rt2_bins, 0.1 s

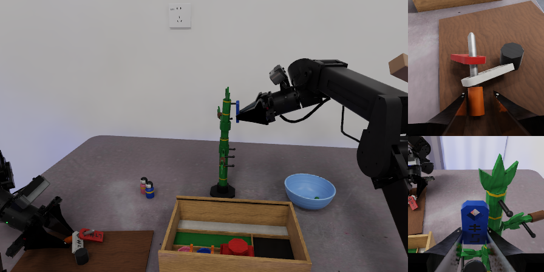R 491 -7 258, 4 93 -37, 100 -4 1, 24. L 253 366 20, 7 -83 -55, -100 -4 -8, 27. Camera -195 -17 478, 92 14 -38, 15 -99 0

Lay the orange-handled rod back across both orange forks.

0 128 128 128 128 128 128 217 128 128 128 128 129 129 247
